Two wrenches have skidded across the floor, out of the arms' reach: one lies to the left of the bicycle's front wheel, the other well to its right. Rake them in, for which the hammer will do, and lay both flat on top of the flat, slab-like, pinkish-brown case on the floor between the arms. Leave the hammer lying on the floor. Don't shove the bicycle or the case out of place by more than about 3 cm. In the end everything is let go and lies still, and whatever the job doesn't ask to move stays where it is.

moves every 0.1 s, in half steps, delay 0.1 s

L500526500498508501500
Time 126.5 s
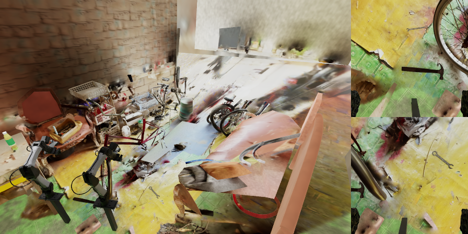C532 R359811548506589546599502484094 L197812570506589546599499488094

L499552503497516503500
L499576503495526504500
L500574506499532504500
L503552509508530504500
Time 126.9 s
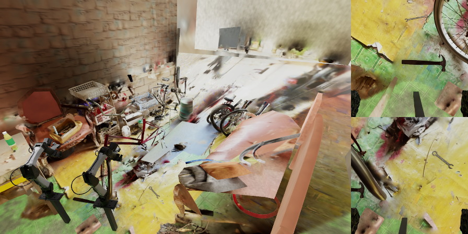C532 R359811548506589546599502484094 L196823569508592538598499482094

L505550513510532503500
L505554513510534503500
L502560512507534502500
L504566511505536502500
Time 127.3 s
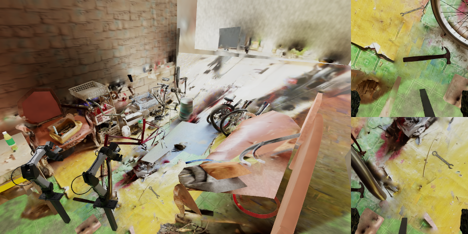C532 R359811548506589546599502484094 L196836569511594534595501469094

L505568513505536502500
L505570515503536503500
L504576516503536501500
L502580516501536502500
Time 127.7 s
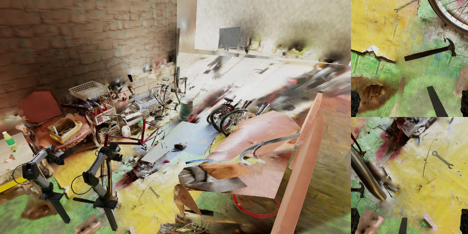C532 R359811548506589546599502484094 L196848569513594530589502454094

L503580514501536502500
L504580516501536502500
L504582516501536502500
L503582514498536501500
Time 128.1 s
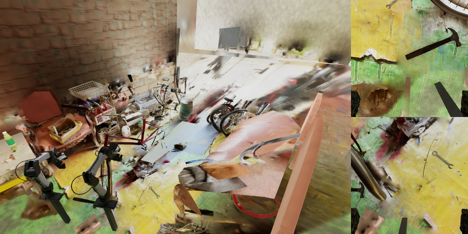C532 R359811548506589546599502484094 L196862570515596525581503441094

L502584512498536501500
L502584510498536501500
L503582508498534501500
L503584508498534501500
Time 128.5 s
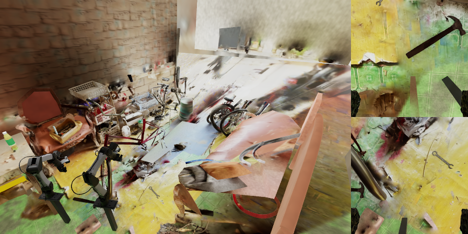C532 R359811548506589546599502484094 L196876571516597518570502429094

L503586508498536501500
L502586506496534501500
L501588502496534501500
L500588500497534503500
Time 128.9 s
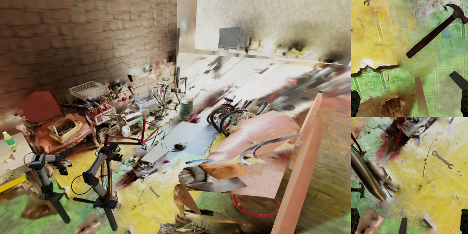C532 R359811548506589546599502484094 L196889572518598513559500419094

L499586498497532503500
L500588494498530505500
L499590492498530505500
L498588490498528505500
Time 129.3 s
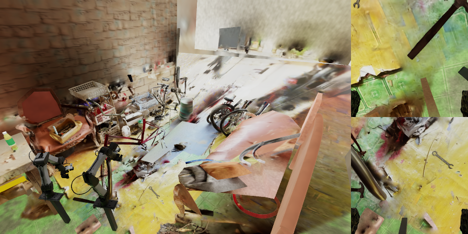C532 R359811548506589546599502484094 L195903573517598509547500412094

L498590488498528507500
L498590488498526507500
L499588485498526507500
L501590485498526507500
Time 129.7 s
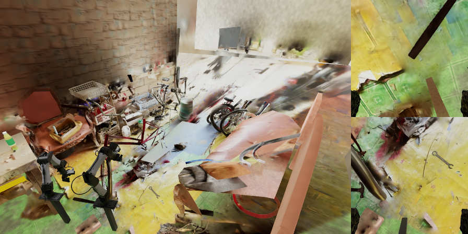C532 R359811548506589546599502484094 L194917572515599506538500407094

L503590484500526506500
L503588484500526506500
L503588486498526507500
L502588489498528507500
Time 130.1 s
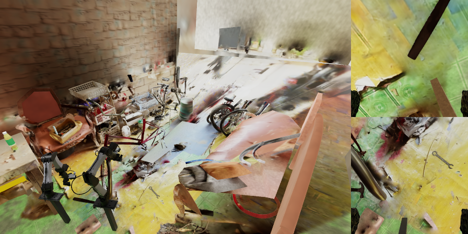C532 R359811548506589546599502484094 L194932570513599504528500404094

L502586495500526506500
L501586496500526506500
L500588494500526506500
L501586491500526506500
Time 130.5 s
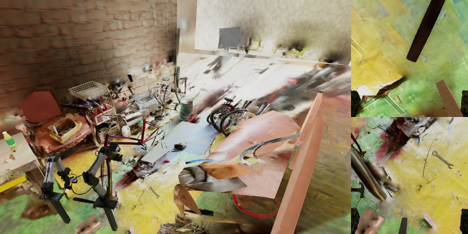C532 R359811548506589546599502484094 L194946568510599503518501402094

L502588487498528507500
L503588484496528508500
L503586484496526508500
L501588480496526506500
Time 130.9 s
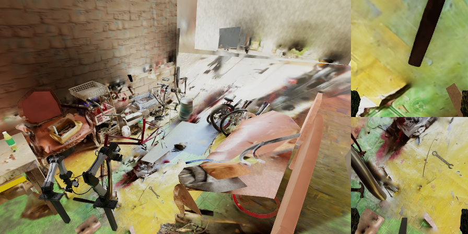C532 R359811548506589546599502484094 L194960568507600503507502400094

L502590476494526506500
L502588476494526506500
L503584473494526506500
L502576471494524506500
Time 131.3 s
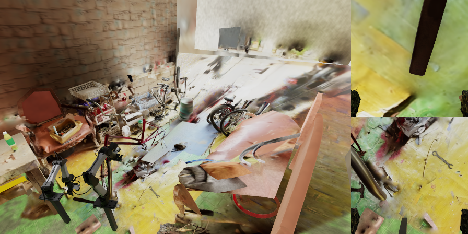C532 R359811548506589546599502484094 L193973568504600503497503400094

L502566471491522505500
L504556471491518505500
L505536473491514503500
L504530471491512503500
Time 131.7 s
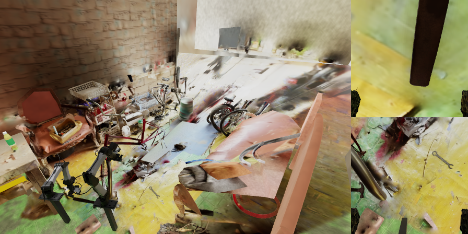C532 R359811548506589546599502484094 L193983568502600504489504401094

L504530469490512502500
L503532467490512502500
L506532464490512502500
L505528462488510502500
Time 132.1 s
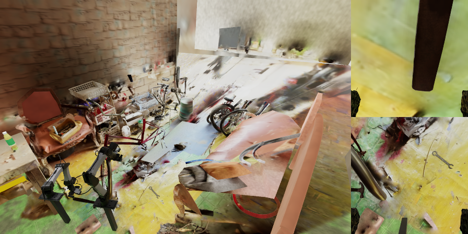C532 R359811548506589546599502484094 L193986568501600504486504401094

L505528466490510502500
L505528468490510502500
L505524466490508502500
L506518464487508500500
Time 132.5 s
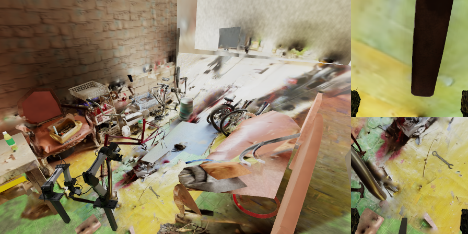C532 R359811548506589546599502484094 L193989568500600504484504401094

L507514466487506500500
L505512468489506500500
L506510464487506500500
L506510459487506500500
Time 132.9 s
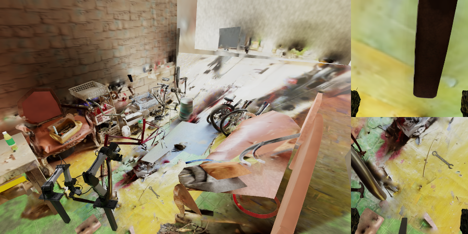C532 R359811548506589546599502484094 L193990568500600505483505402094

L505510462487504500500
L504506469489504500500
L503502478491502499500
L502500487
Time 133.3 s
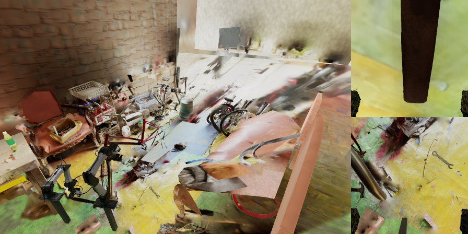C532 R359811548506589546599502484094 L193991565500600501481501402094

L502500493
L501500496
hold
hold
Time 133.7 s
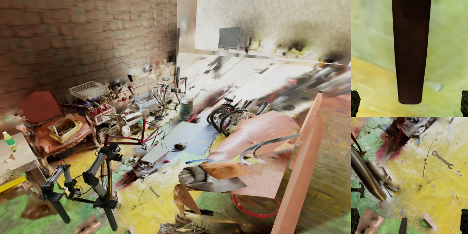C532 R359811548506589546599502484094 L193991563500600499481499402094

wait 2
L504502499
L509504495
L509506495
L512508493
L512508493
L511506496
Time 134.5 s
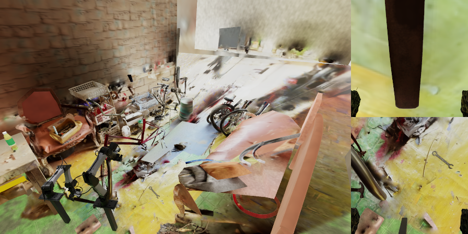C532 R359811548506589546599502484094 L195992562500600498479498402094

L513508500503494501500
L511508502503492501500
L511508502503492501500
L510508503504492501500
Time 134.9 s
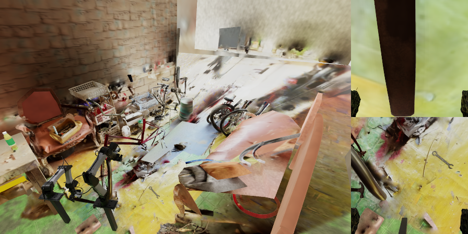C532 R359811548506589546599502484094 L197993560500600496478496403094

L510508503504492501500
L508508505504494501500
L511508507504494501500
L512508509506494500500
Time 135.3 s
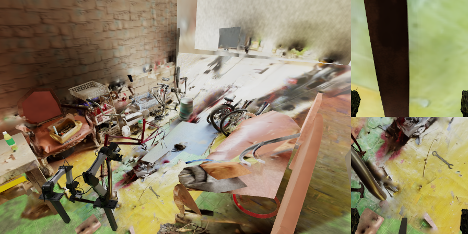C532 R359811548506589546599502484094 L198994558500600495478495403094

L511506507506492500500
L507512508506492500500
L505516513507492502500
L504514516507494502500
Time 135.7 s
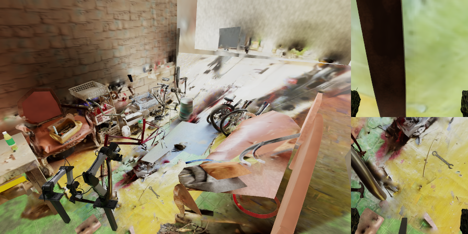C532 R359811548506589546599502484094 L200995557500600494479494402094

L502514518507494502500
L500514517506494500500
L498516513506494500500
L499516509504494501500
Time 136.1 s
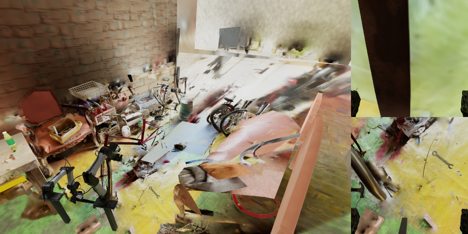C532 R359811548506589546599502484094 L200998558500600496479496402094

L498516507504494501500
L499516509504494501500
L499516509504494501500
L499516509504494501500
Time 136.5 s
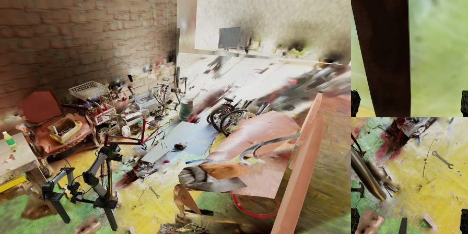C532 R359811548506589546599502484094 L200999558500600496479496402094

L498512507503494501500
L500510506502494499500
L499510504502494499500
L499512503502494499500
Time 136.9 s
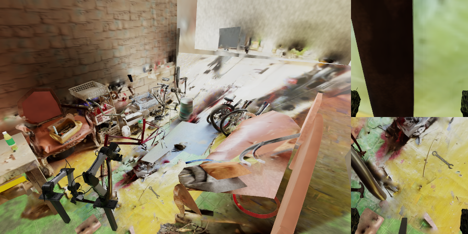C532 R359811548506589546599502484094 L200999558500600497479497402094

L500512500500494500500
L500512500500494500500
L499510503500494500500
L499510496500494500500
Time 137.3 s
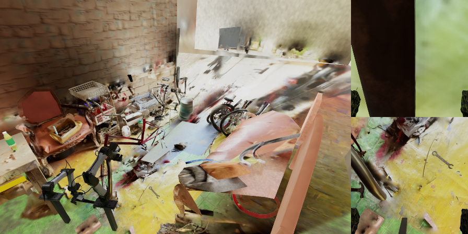C532 R359811548506589546599502484094 L200999558500600497479497402094

L500500500500500500500
hold
L499498498
L499496498
L500494500
L500494506
L499492504
L499490504
L499490504
L500492500
L499494498500500500500
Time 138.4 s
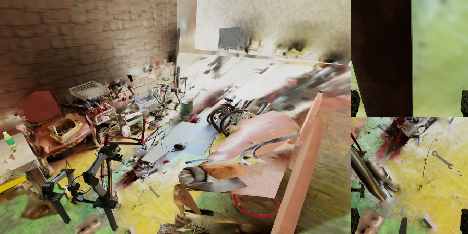C532 R359811548506589546599502484094 L200999558500600497479497402094

L499494496
L499494498500500500460
L499494498500500500460
L499494503500500500460
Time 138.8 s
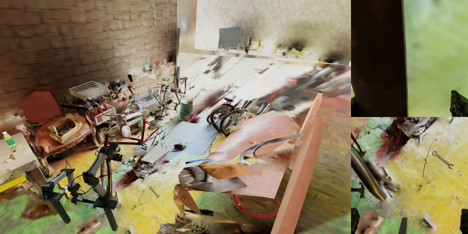C532 R359811548506589546599502484094 L200999557500600496478496402065

L499494503500500500460
L499494503500500500460
L499494503500500500463
L499494503500500500463
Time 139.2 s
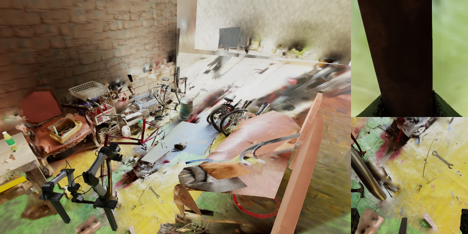C532 R359811548506589546599502484094 L200999557500600496479496402038

L499496503500500500463
L499496504
L499496504
L499496504
L499496504
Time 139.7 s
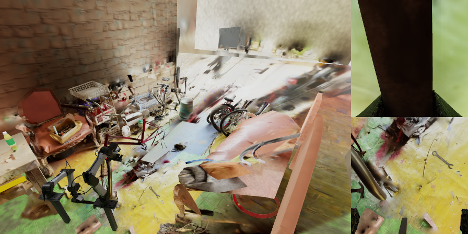C532 R359811548506589546599502484094 L200999556500600496479496402038

L502498506
L502498506
L502498506
L500498506
L502498506
L502498506
L502498506
L500500506
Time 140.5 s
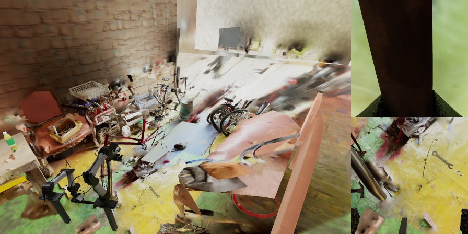C532 R359811548506589546599502484094 L200999556499600496479496402038

L501500504
L501500504
L502500506
L501500504
L501500504
L501500504
L501500504
L501500504
L501500504
L501500504
L501500504
L501500504
L501500504
R490504502500494500500 L501494515
R479506501497488499500 L501486525
R471510502497482499500 L501472532
R463514503496478499500 L502460535
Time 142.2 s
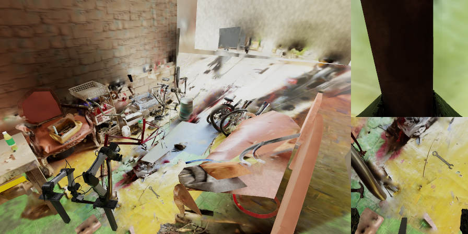C532 R358811548505589546599501486094 L200999558499600495478495403038

R458516501495474498500 L506440523502496495490
R453516500495472498500 L509426507503496490490
R453516500496472499500 L513418495503494486490
R457514499496474499500 L517416494504494482490
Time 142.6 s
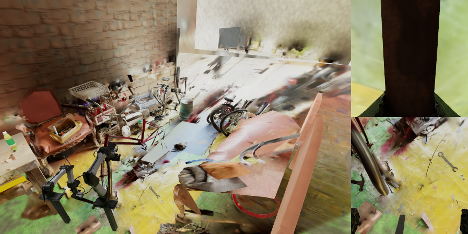C532 R352813549501590544600500498094 L200992561499600496477496403037

R461512497497476499500 L520426497505494479490
R461512497498476501500 L522422503506494475490
R460512495496476501500 L523418504506494475490
R460510495498476501500 L524412502506492475490
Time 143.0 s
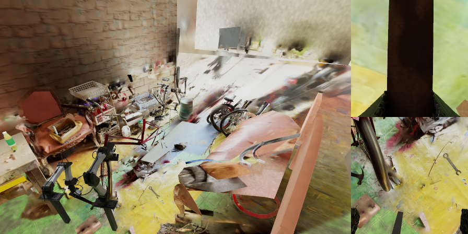C532 R347815549497591541600499509094 L200979559504600495478496403036

R467506497498480501500 L523438504505494479490
R466510493499480503500 L524438502504492477490
R461510493497478503500 L523432498502490476490
R457512492497476503500 L522420490499490475490
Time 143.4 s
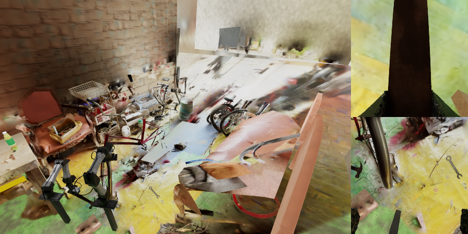C532 R343816549495592540598498518094 L201968559508600497478499402036

R450510493497472503500 L517414494500484477490
R445516490494468502500 L515414495500476477490
R442518487494466502495 L511428490498464477490
R439520484494464502495 L507442485496454478490
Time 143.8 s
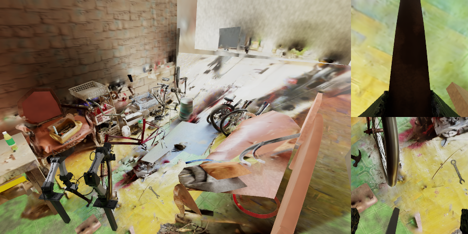C532 R337818549491592538595497530093 L199955560511599500483502401036

R443520483494466502492 L509458484494444477490
R443518483494464502495 L509466488494438479490
R442516481494464502491 L508470497497436480490
R444518480494464502493 L505472509501434480490
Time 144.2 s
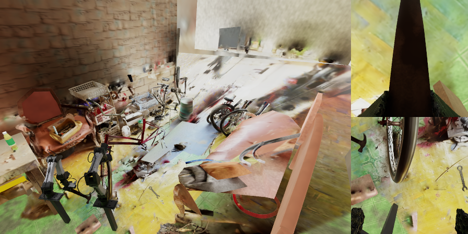C532 R329821547486593533589497546084 L196948558513599502505501400036

R445520477492464503491 L505476519503432480490
R446522475492466503494 L504480528508432480490
R446520475492466503492 L505484537510432481490
R445522473492464501495 L505486543514432480490
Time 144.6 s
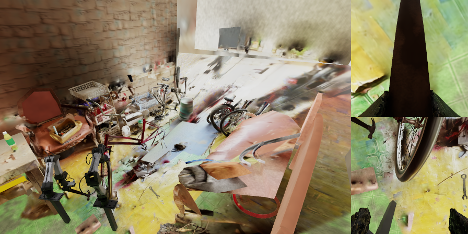C532 R321823544482594528580497560072 L193946556513599503532499405036

R447520472494464500500 L504486552517432481490
R449522470494464500500 L503486561519432482490
R450522469492466501500 L507486572522434484490
R450520469494466500500 L509488582525432482490
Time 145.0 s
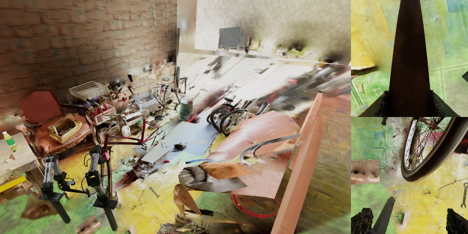C532 R313826540480595522567497574069 L192946556513599505560496420036

R450520469494466500500 L513488595528432483490
R452522467493464498500 L521490603531432485490
R455522465493466498500 L524494613532434484490
R458524466493466498500 L528496624536434487490
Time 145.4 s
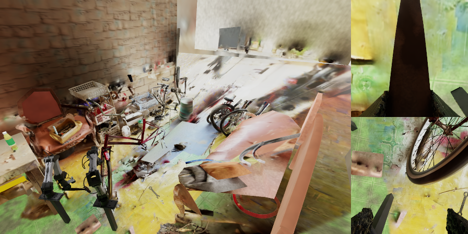C532 R307828537478596518555497583069 L192946560512599509578496438036

R460524466492466496500 L527500633538434488490
R459524464492466496500 L525502633538434488490
R462526465492466496500 L529506638537438491490
R466526465492468495500 L533506643536442493490
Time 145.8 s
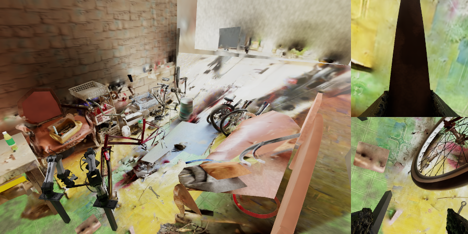C532 R301831532478597512540498592069 L197947570510598517591497459036

R478522474494476496500 L525500627536456493490
R481520477494478494500 L529498628536460493490
R483522476494480494500 L531500627534464494490
R483522476495480491500 L532502629533466497490
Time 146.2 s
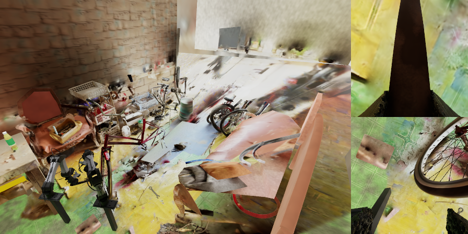C532 R297833529478597508528498596069 L202949580508597523597498475036

R483524476494478489500 L539500637533468498490
R485524478496478489500 L541498642535468498490
R488524479495480487500 L539498643535468498490
R491524480495480487500 L536496640536468500490
